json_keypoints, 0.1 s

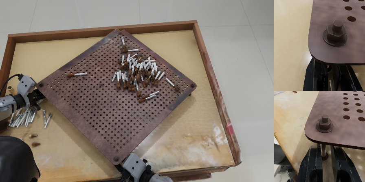R 154 -160 23, 51 79 -33, 84 -55 -2, 13. L 416 109 16, 65 -62 -44, -69 -72 0, 9. Camera -49 -223 788, 52 1 -86, 1 -100 0
{"right": {"points": [92.7, -254.6, 63.0, 140.6, -150.7, 23.2, 168.0, -168.7, 22.6]}, "left": {"points": [337.8, 183.8, 68.9, 406.2, 99.1, 16.3, 425.9, 119.8, 16.4]}}

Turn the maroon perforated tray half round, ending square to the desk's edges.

{"right": {"points": [95.9, -281.6, 65.1, 154.4, -183.5, 24.9, 178.9, -202.9, 25.3]}, "left": {"points": [322.1, 189.3, 64.2, 383.6, 100.9, 10.5, 398.8, 113.8, 10.2]}}
